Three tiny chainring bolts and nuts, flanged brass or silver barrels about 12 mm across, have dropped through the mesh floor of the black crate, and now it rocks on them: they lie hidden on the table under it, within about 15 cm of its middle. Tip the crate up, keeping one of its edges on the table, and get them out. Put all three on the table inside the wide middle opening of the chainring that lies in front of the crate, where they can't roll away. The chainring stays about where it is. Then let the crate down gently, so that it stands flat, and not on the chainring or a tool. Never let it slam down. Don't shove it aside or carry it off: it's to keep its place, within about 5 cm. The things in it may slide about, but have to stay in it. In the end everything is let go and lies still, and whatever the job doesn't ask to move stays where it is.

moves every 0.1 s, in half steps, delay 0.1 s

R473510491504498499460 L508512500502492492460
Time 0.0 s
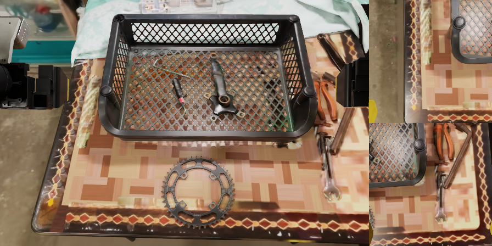C561 R570601321501591542600500496094 L432602324501589546600501497095

R446520484508498500460 L516526500506484485460
R432522476512498501471 L522530502509480480469
R430512474518502501492 L528522505517476475490
R435510479521506499500 L532514512522474473495
R438514484520508501500 L531514514522474473500
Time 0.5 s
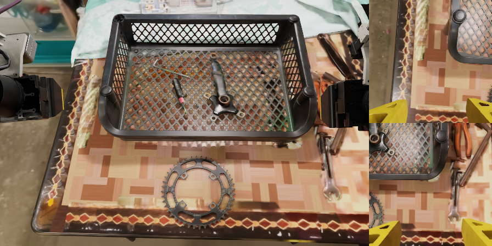C561 R557607316498590544600500504048 L434610322503589545600493507046

R439516486520510501500 L531514516520474472500
R441518487520512501500 L530516518520472470500
R443514487520512501500 L530514518520474470500
R445514488520514503500 L531514516522474471500
R445512490522516504500 L532512519522472471500
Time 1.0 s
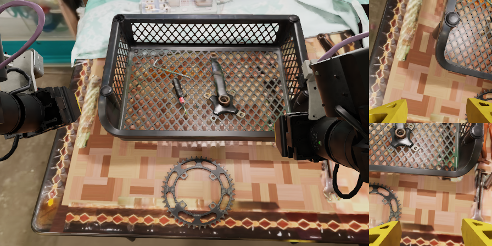C561 R541613310496586551599499511048 L440618322508586551595478522046

R447514490522516504500 L530512518522474473500
R447514490522516504500 L530512518522472471500
R446512492524518504500 L528512520522472471500
R448510493524518504500 L526512519520472472500
R444514494524518504500 L524510521520472472500
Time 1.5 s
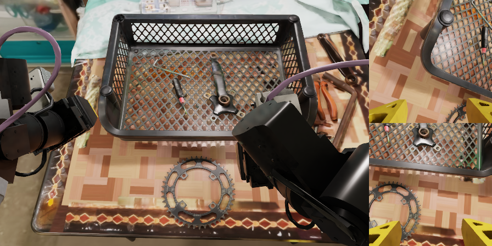C561 R527618305494581558599498514048 L445625323512581558587464533046

R444516494524518504500 L524512521522470471500
R444514494524516504500 L522512518522470473500
R442514493523514506500 L522510518522468473500
R440514493525514507500 L519506522522468473500
R442514491523512506500 L517508521521468474500
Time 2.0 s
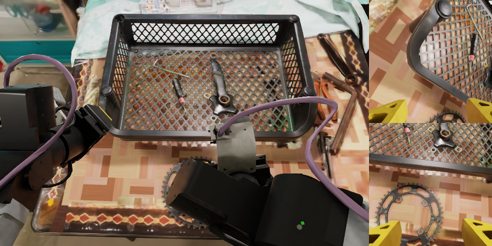C561 R511624300494575566599496514048 L452633323515574565573447544046

R467504500519512505500 L519514522522464471500
R492494508515514504500 L524520521523460467500
R509488513514512504500 L526524521524456463500
R512488511510510501500 L525522523527454461500
R512490511508508500500 L524516527529452460500
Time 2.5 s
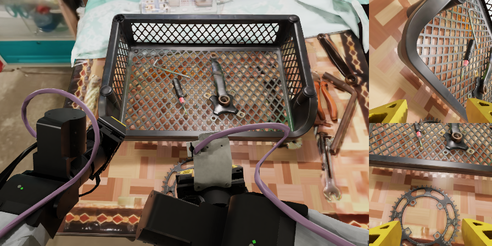C561 R504626298493571570599498512048 L459643323515568572554434552046

R512492509507506498500 L522514528530450458500
R512492509507506498500 L519508530530450458500
R511492507507506498500 L515504529529454462500
R511492507507506498500 L509498527528458466500
R511492507507506498500 L502486523523468475500
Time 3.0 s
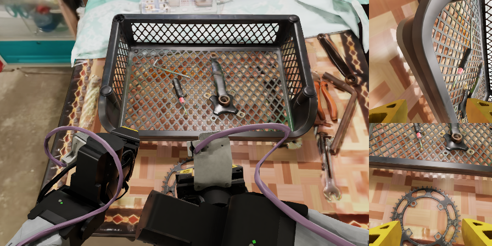C561 R504626299493571570599498511048 L465653325510560580528422555046

R513492507507506498500 L500482523520472478500
R513492507507506498500 L503484519520476480500
R511494507507504498500 L505496514515480483500
R511494505505504497500 L504502509512480485500
R509496504505502497500 L503498511514482485500
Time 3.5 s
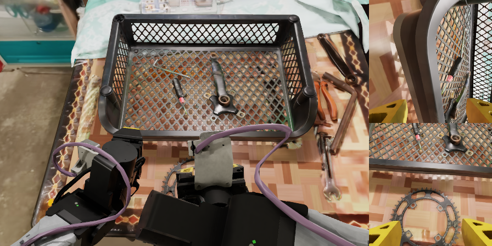C561 R504626299493570571599499510048 L467654327506553584512416552046

R509496504505502497500 L506496510514482485500
R509496504505502497500 L502496509512484487500
R509496504505502497500 L500490508511486490500
R509496504505502497500 L496486507510490492500
R509496504505502497500 L497488505507492496500
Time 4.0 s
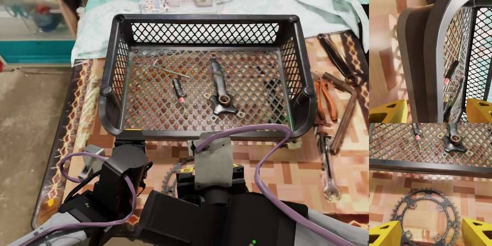C561 R504626299494570572599498510048 L469655327503550586504413550046

R507496504 L495492505507494498500
R506496502 L497492503504496499500
R504496501 L497492503
R504498501 L497494503
R504498499 L497494503
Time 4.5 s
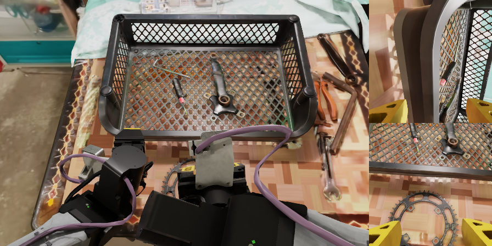C561 R504626300495568573600497510048 L468655328502549587502413549046

R504498499 L497494503
R502498499 L497494503
R504498501 L497494503
R504498499 L497494503
R504498499 L498494501
L499496502
R502498499
R502498499
R504498501
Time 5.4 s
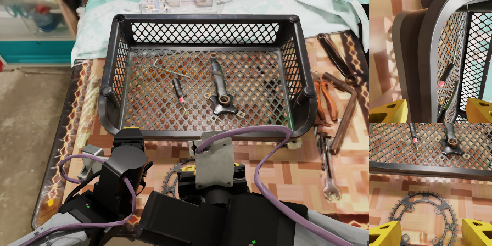C561 R505626300495568573600497509048 L468654328501548588501412548046

R504498501
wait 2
L502512517
L502526533500502500500
L502536548502506499500
L507534553505510497500
L514506541510512494494
L518488525510512494494
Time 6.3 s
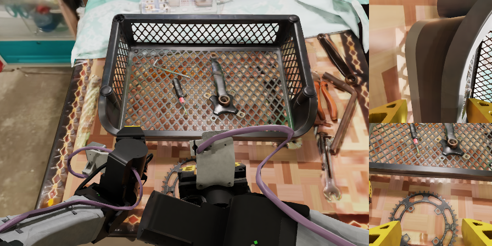C561 R505625300495568573600498509048 L466663333498552586502414552046

L517480513510510494489
L510488509505508497489
L507492506502506499489
L505496503500506500489
L505498503500506500489
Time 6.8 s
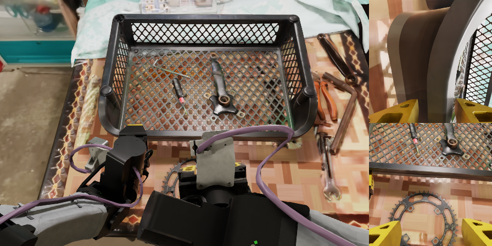C561 R505625300495568573600498509048 L468661336502548588501412548026

L505498503500506500489
L504500501498506501490
L504502499498506501491
L504502499498504499494
L504502499498504499494
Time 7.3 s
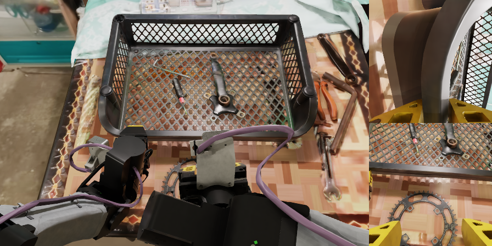C561 R505625300495568573600497509048 L468661336502547588502411547017

L504488501492504500504
L504474501488504499500
L504450507477504500500
L505432514473506501500
L505410522468506502500
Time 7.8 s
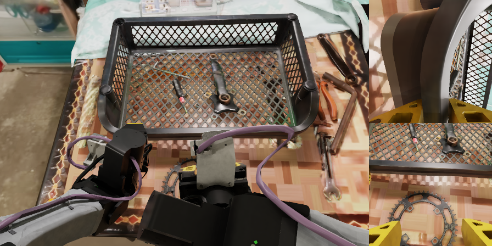C561 R505625300495568573600497509048 L468657337502553585501415553017

L506402526466506504500
L506396531464506503500
L506394533463506501500
L506398539463508501500
L508398541463508501500
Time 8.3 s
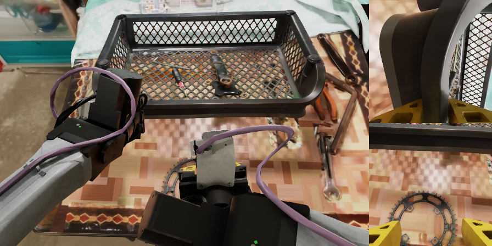C561 R505625300495568573600497509048 L468639345500570572501428570017

L508400548465508499500
L508402550465508499500
L509402554468510498500
L508402556470508496500
L508410548474508495500
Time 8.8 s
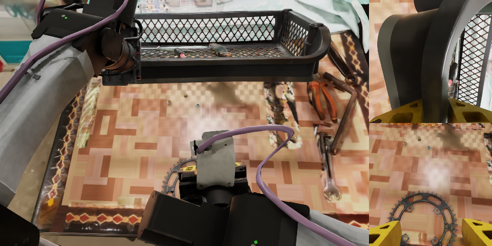C561 R505625300495568573600497509048 L469621358499585553501447585016

L508420541478508496500
L505448514485508496500
L503472488486506496500
L502492469488506497504
L500492467488506497500
